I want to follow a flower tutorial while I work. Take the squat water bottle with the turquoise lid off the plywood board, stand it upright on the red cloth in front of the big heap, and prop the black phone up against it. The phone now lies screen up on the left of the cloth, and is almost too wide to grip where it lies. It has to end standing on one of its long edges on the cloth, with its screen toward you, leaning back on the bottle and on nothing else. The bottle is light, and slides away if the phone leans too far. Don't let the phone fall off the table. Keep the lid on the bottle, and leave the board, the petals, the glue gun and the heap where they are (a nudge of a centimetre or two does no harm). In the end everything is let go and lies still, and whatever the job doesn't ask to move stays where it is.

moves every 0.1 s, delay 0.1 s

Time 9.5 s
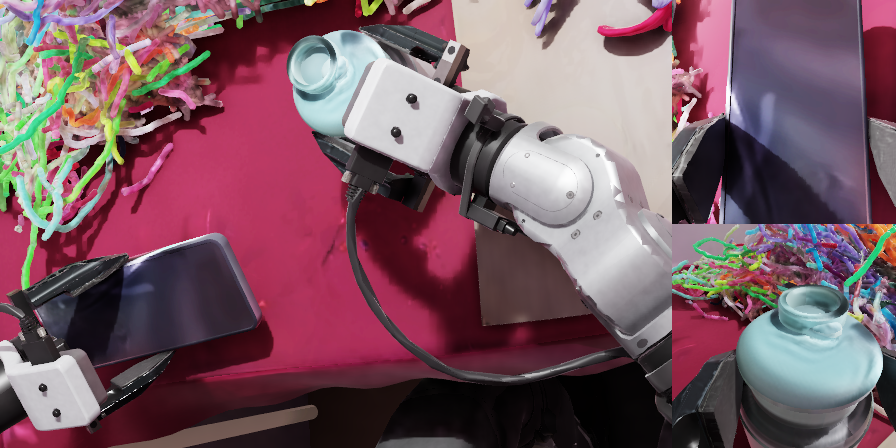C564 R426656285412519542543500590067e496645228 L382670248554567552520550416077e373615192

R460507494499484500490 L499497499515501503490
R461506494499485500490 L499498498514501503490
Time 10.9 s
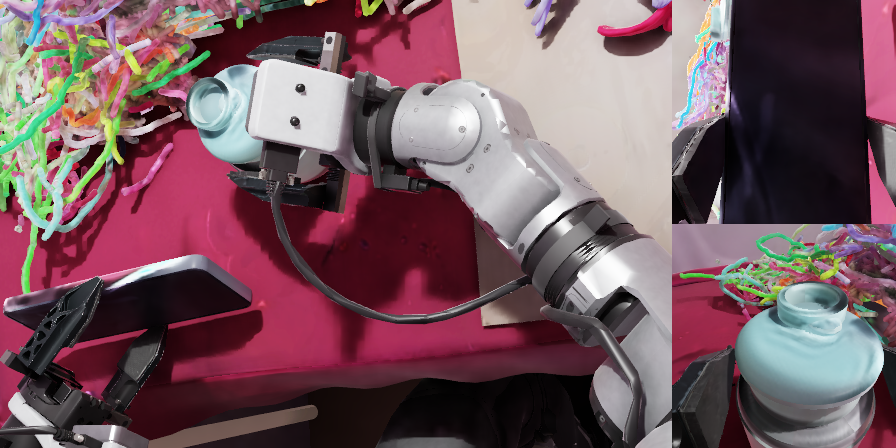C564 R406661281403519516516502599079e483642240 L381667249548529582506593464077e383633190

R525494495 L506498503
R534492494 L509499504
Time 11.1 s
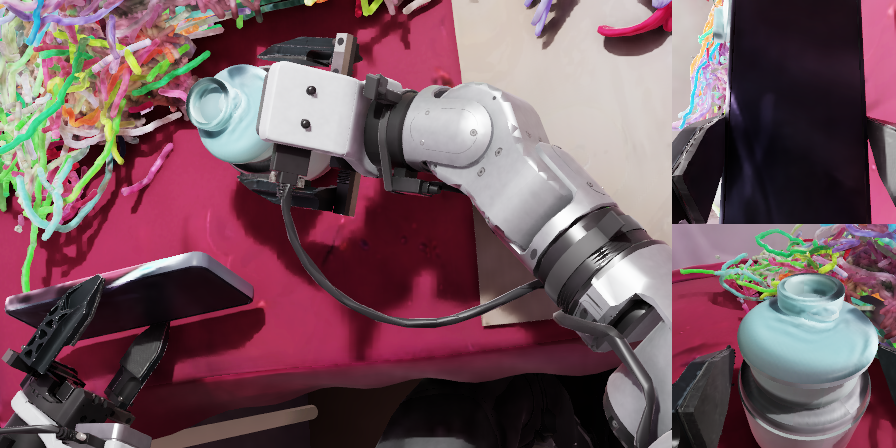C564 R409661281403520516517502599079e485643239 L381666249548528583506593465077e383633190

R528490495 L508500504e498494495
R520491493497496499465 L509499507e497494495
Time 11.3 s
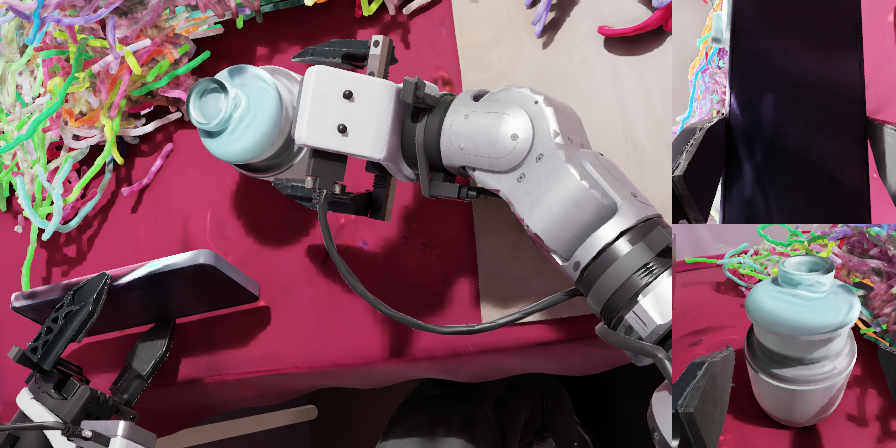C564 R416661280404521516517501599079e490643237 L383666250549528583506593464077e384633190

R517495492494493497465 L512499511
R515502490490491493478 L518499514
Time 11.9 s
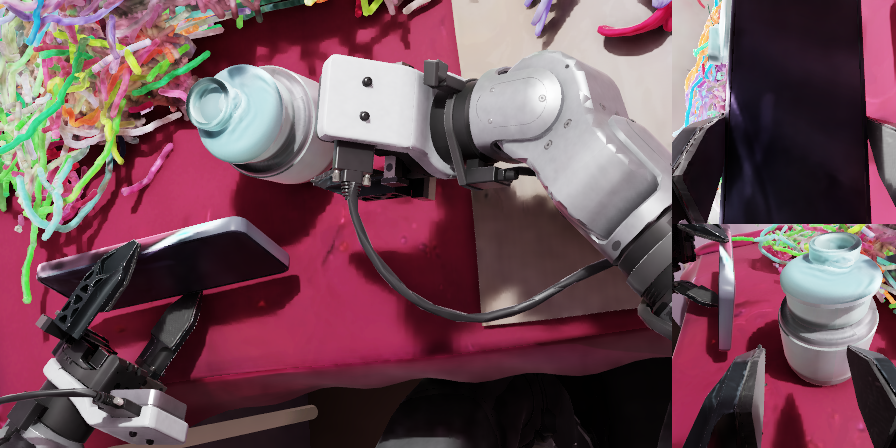C564 R421661275406533497501512599044e496640241 L389667256548529583506593464077e386634188

R505507492491493493500 L512498510
R505506493491493494500 L512499509
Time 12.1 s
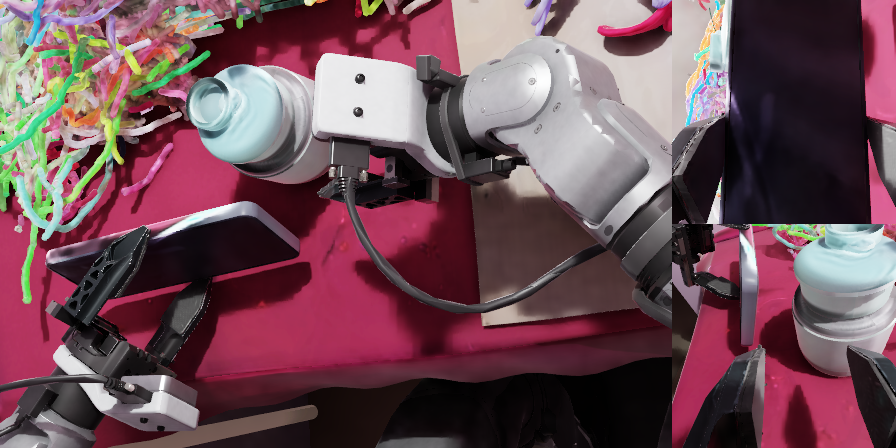C564 R422662273408537490497518598044e495639243 L391667258548529583506593464077e386635188

R504506494492493493500 L513499509
R504504497494496495500 L510499506
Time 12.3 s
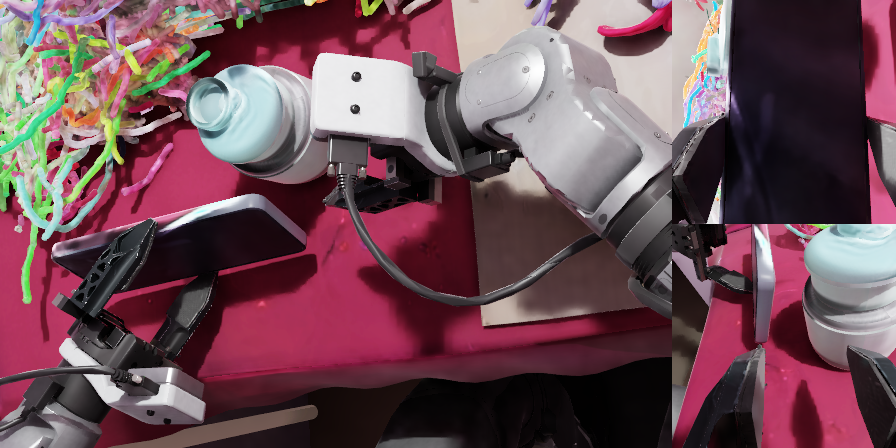C564 R422663272410540484493522597044e495638245 L392667259548529583506593464077e387635188

R504504497494496495500 L508498505
R503503497494496496500 L508498505
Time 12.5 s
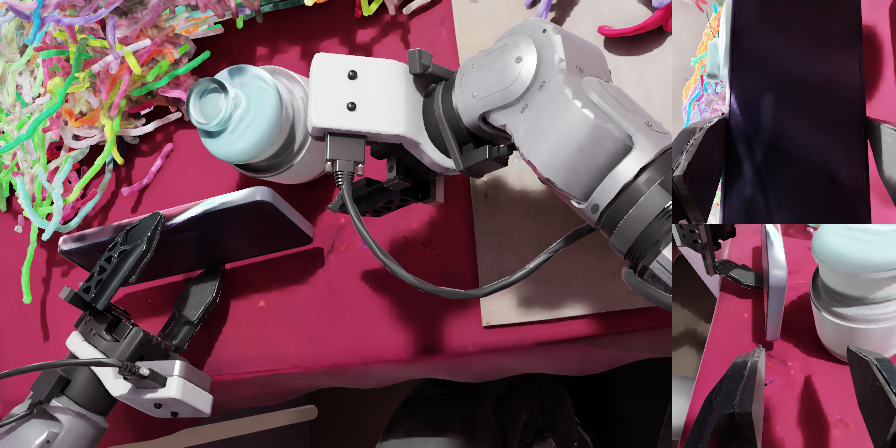C564 R423664271412543480490525596044e494637246 L393667260548529582505593464077e387636189

R503504497494495495500 L509498506
R503503496495495496500 L508498505
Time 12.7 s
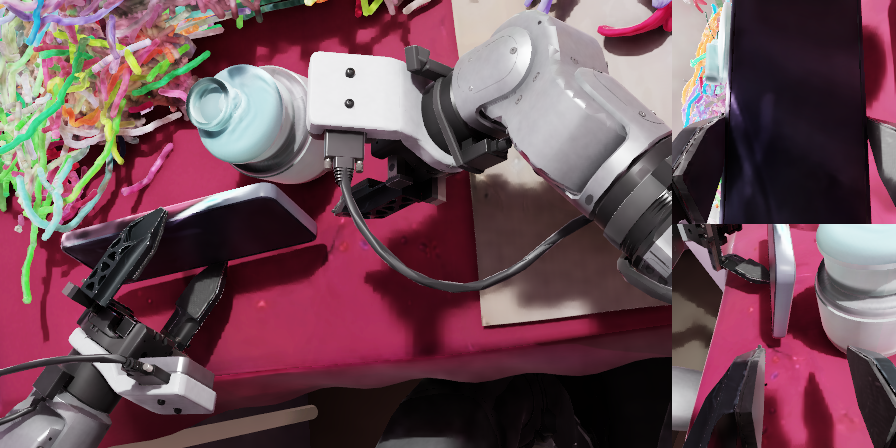C564 R423665270414545476488528595044e494637247 L394667261548529582505593464077e388636189

R502502497495496497500 L507498504
R502502497495497497500 L507498504
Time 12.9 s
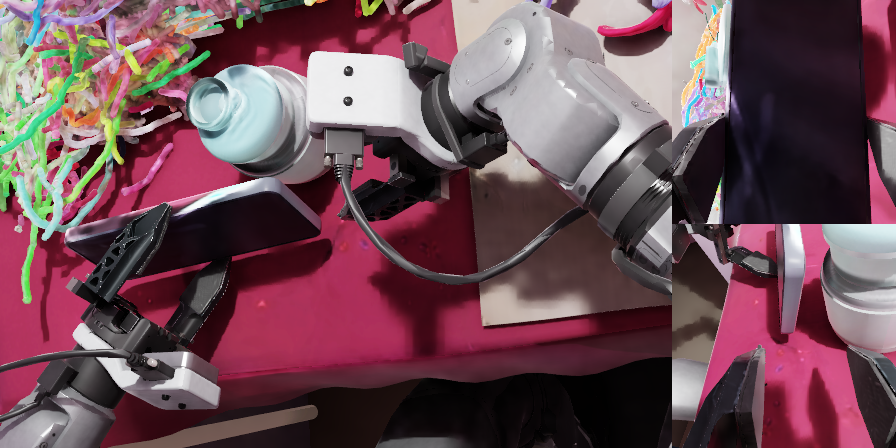C564 R424666269416546472486531594044e493636248 L395667262548530582505593464077e388637189

R501502498495497497500 L508498505
R501500498496498498500 L507498503
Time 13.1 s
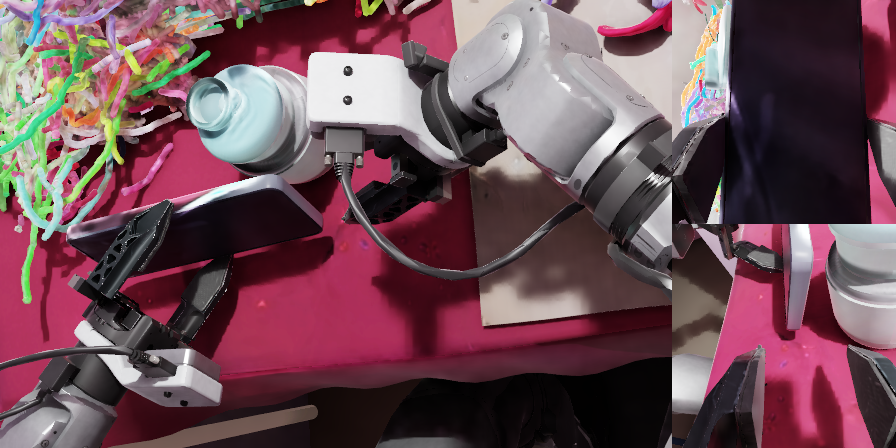C564 R424666269418548469485533593044e493635249 L395667262548530582505593464077e388637189

L506498502
R500498501 L505498501
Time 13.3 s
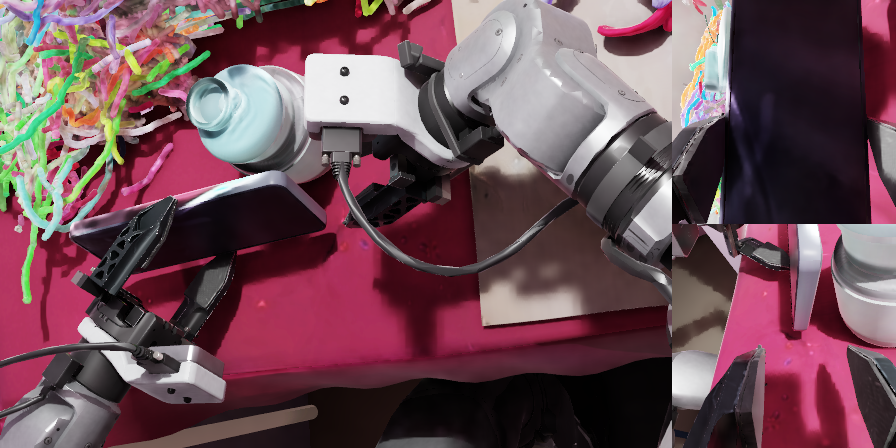C564 R424667268419548467484535592044e492635250 L396667263548529583505593464077e388637189

R500497502 L504498501
R500497502 L504498501
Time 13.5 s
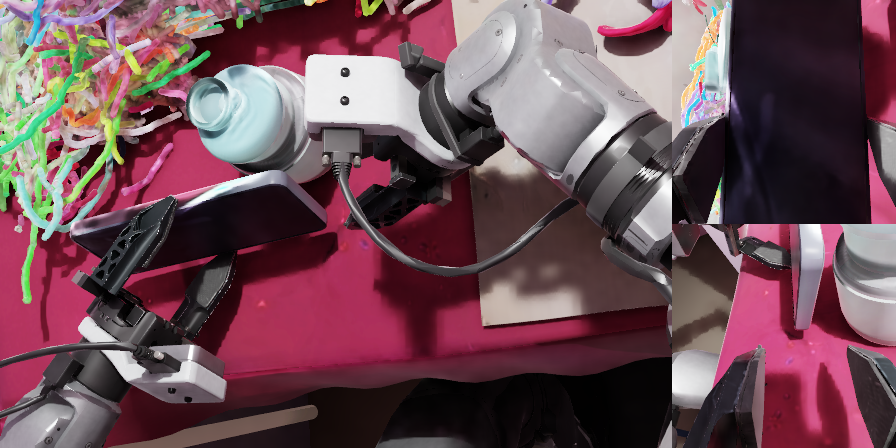C564 R424667268419548467483536592044e492635250 L396667263548529583505593464077e388637189

R500498502 L504498501
R500499502 L503498501
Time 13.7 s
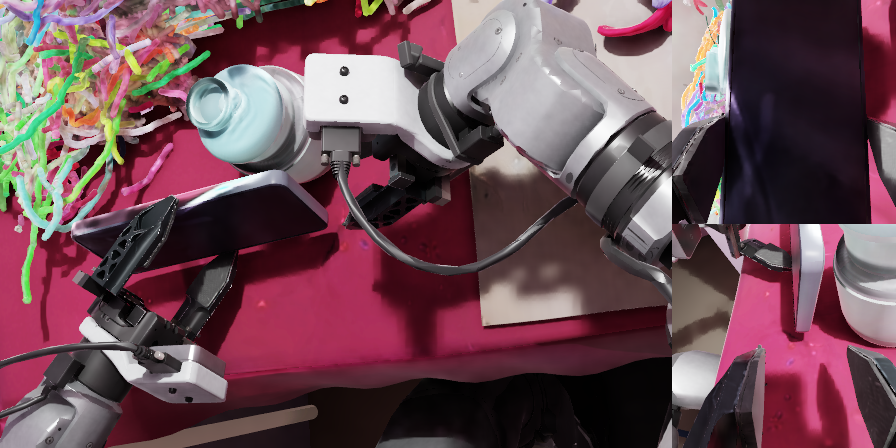C564 R424666268419548466483536592044e492635250 L396667263548529583506593464077e388637189

R500499502 L502499500
hold
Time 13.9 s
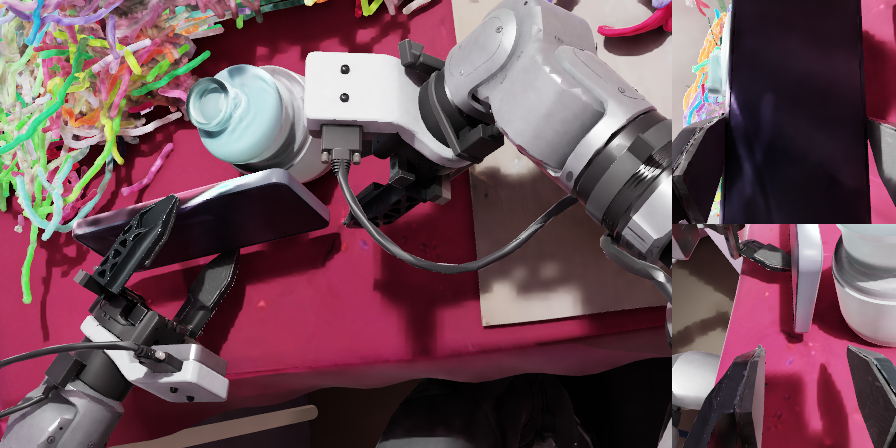C564 R424666268419548467484536592044e492635250 L397666263549528583506593464077e389637189

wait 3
L506500501
L512500502
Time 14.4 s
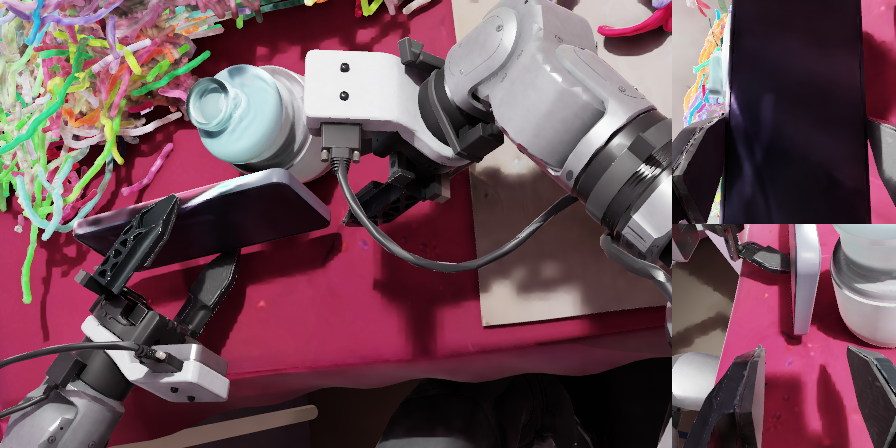C564 R424666268418547467484536592044e492635250 L397666263549528583507593465077e389637189

L521500503
L525500503
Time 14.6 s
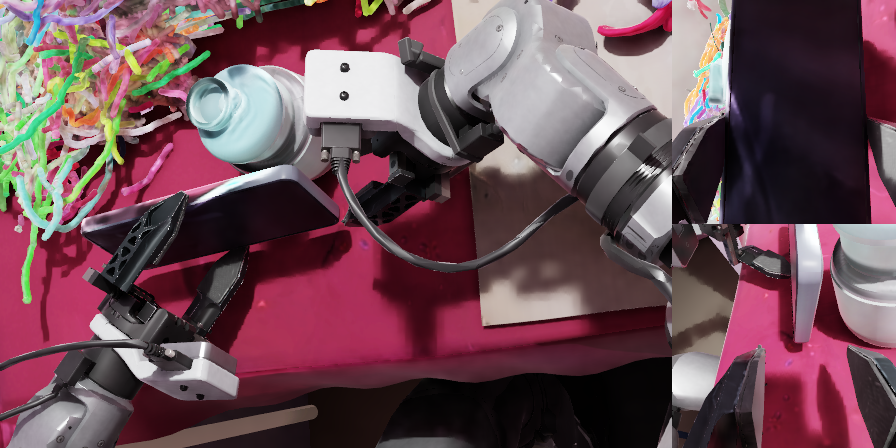C564 R424666268418547467484536592044e492635250 L399666264549528583507593465077e391638188

L529500504
L530501504
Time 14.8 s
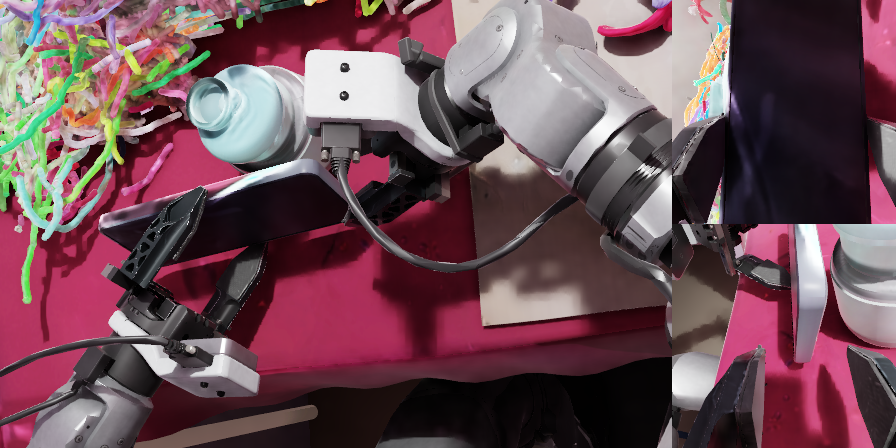C564 R424666268418547467484536592044e492635250 L404666265548527583508593465077e393640187

R500500500500500500485 L526502503
R500500500500500500485 L521502502
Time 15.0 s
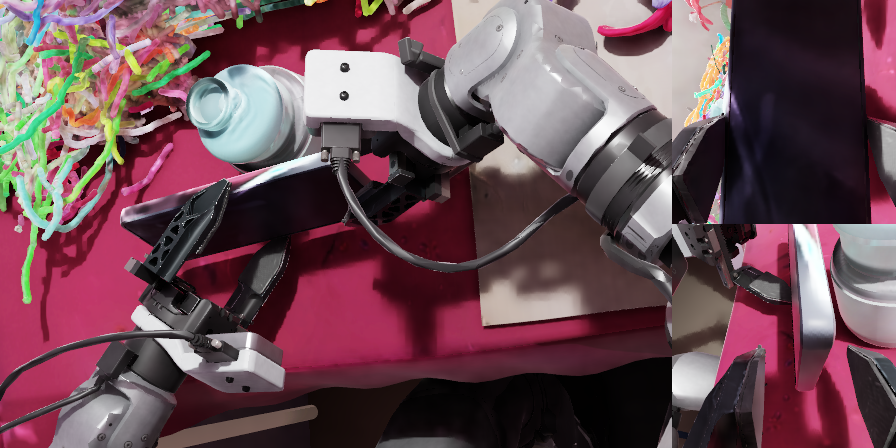C564 R424666268418547467484536592041e492635250 L409666266548527583508593465077e396641187

R500500500500500500462 L513502501
R500500500500500500469 L507502500
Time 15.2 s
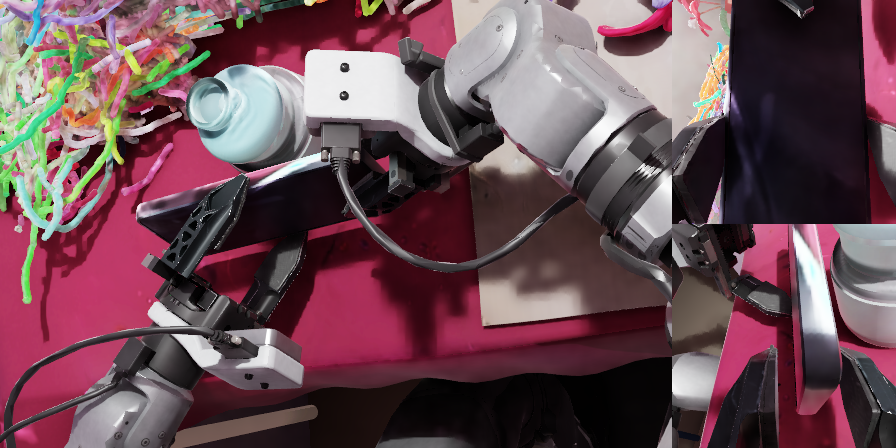C564 R424666268418547467484536592023e492635250 L412666266548527583508593465077e398642187

R500500500500500500484 L504502499
R500500499500499500488 L503502499
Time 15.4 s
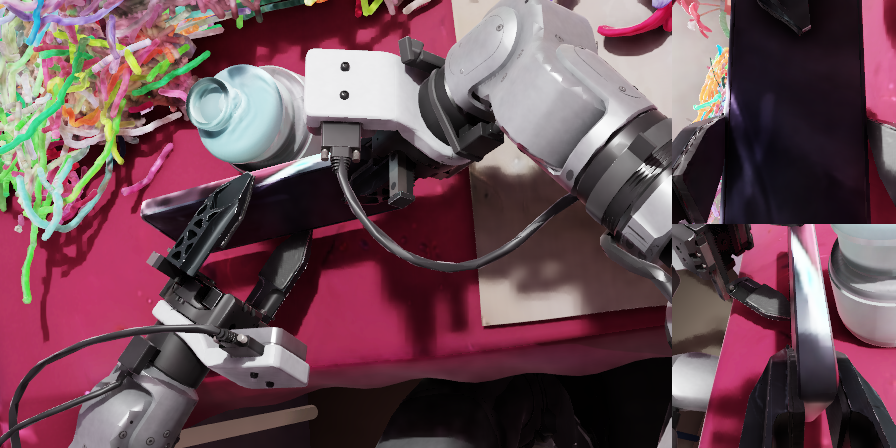C564 R424666269418548467484536592013e492635250 L412666266548527583508593465077e399642187

R500500499500499500488 L503502499
R500500499500500500488 L503502499
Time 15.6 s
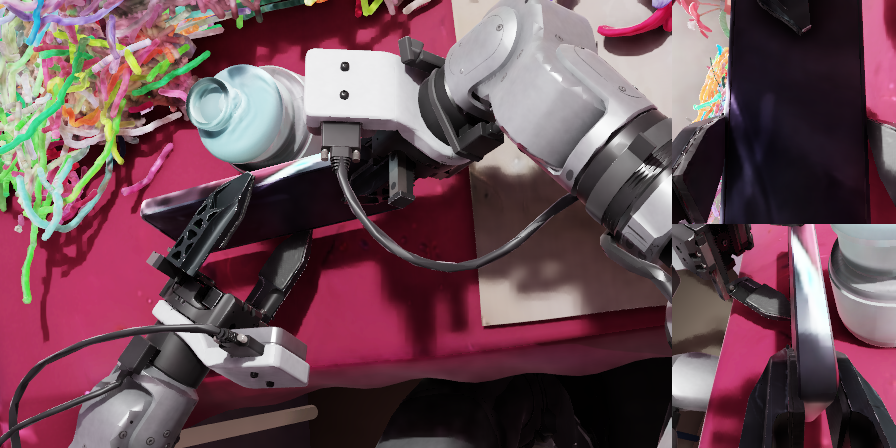C564 R424666269418548467484536592013e492635250 L412666266548527583508593465077e399642187

L503502499499502500514
L503502499
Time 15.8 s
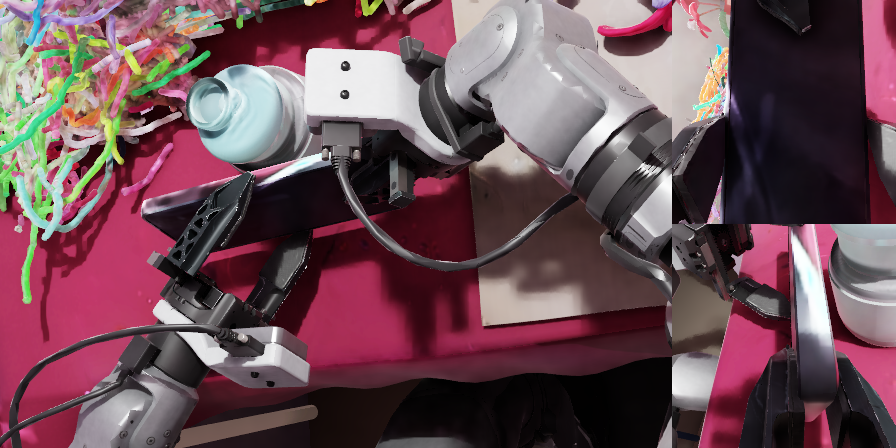C564 R424666269418548467484536592013e492635250 L412666266548527583508593465077e399642187

L502502499
L499502499
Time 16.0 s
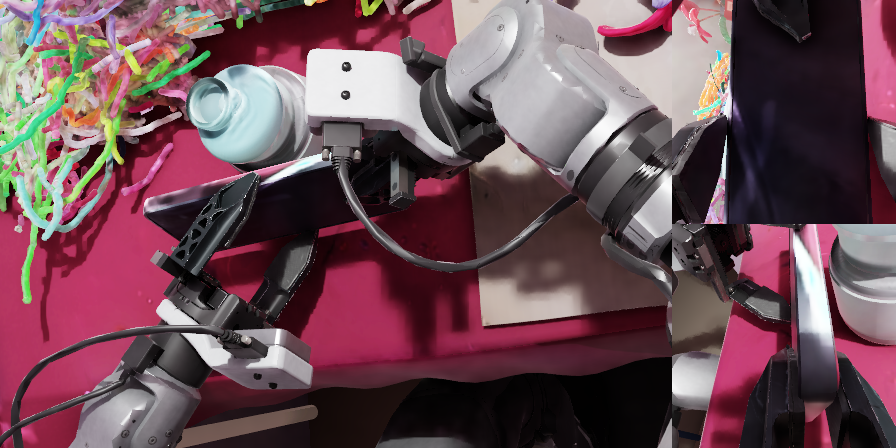C564 R424666268419548467484537592013e492635250 L413665266550527583507593465079e399642187

L498502500
L499501500
